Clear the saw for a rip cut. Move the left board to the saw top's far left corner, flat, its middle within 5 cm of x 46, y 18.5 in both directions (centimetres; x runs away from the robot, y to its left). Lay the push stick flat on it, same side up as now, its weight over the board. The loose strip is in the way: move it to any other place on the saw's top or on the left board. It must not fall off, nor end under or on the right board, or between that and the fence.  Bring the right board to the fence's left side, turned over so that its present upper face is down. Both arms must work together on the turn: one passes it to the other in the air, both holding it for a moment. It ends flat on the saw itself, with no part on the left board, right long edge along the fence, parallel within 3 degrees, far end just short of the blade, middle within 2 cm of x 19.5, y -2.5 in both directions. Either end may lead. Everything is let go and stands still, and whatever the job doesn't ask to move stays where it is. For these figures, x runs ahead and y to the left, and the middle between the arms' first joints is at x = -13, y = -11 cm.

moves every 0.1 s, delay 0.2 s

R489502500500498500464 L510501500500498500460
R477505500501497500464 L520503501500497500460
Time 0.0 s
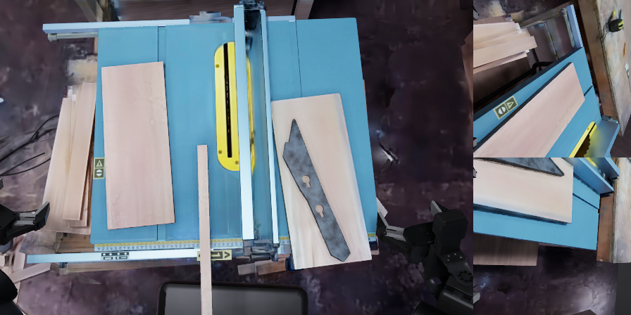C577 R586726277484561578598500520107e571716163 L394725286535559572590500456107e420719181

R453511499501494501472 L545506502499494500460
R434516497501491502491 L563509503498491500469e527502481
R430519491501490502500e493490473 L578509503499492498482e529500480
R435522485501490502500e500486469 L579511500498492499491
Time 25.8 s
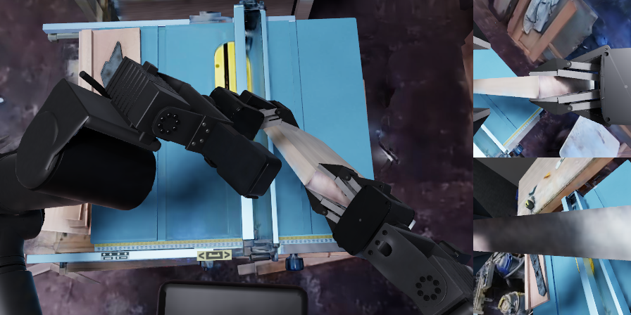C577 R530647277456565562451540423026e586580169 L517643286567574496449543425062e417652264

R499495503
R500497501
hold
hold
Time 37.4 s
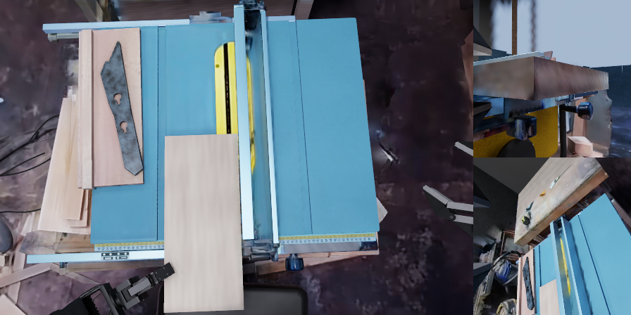C577 R567636278456563564450542424060e605598158 L465749242586496551502600503051e372680195

L470493484
L468484487
L468477489
L476481492
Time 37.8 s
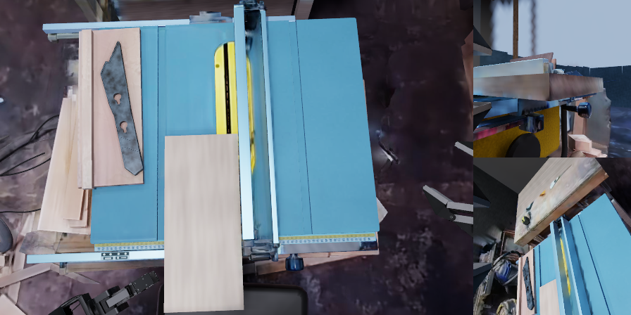C577 R567636278456563564450542424060e605598158 L453746237586497551502600503051e369671194

L484487494
L493493497
L498498498
hold
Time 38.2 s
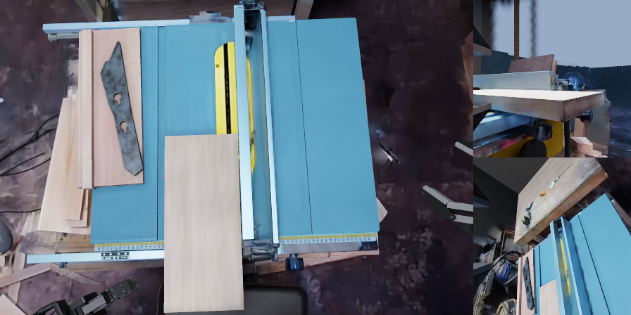C577 R567636279456563564450542424060e605598158 L445740235586498551501600503051e367663195

hold
hold
hold
hold
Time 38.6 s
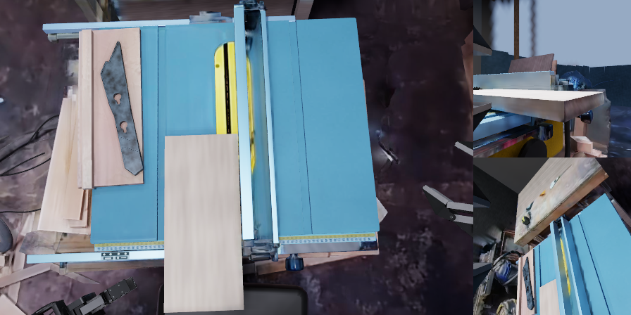C577 R567636279456563564450542424060e605598158 L445740235586498551501600503051e366662195

hold
hold
hold
hold
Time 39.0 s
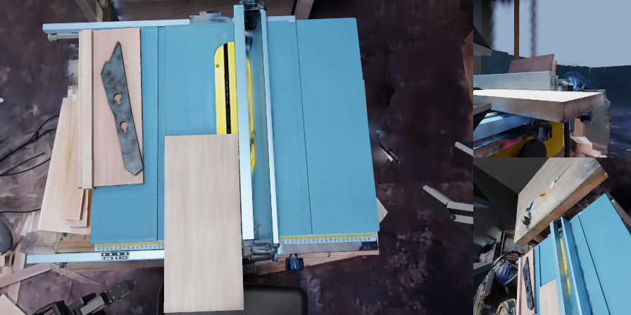C577 R567636279456563564450542424060e605598158 L445740235586498551501600503051e366662195

hold
hold
hold
hold
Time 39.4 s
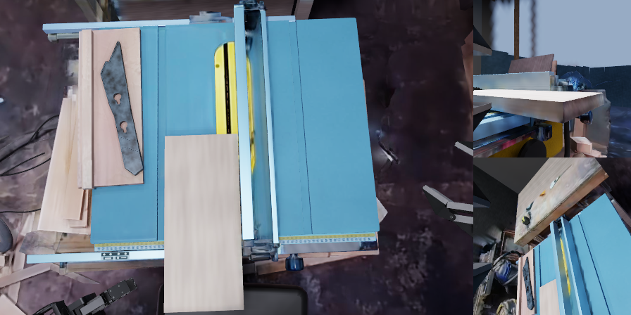C577 R567636279456563564450542424060e605598158 L445740235586498551501600503051e366662195

done
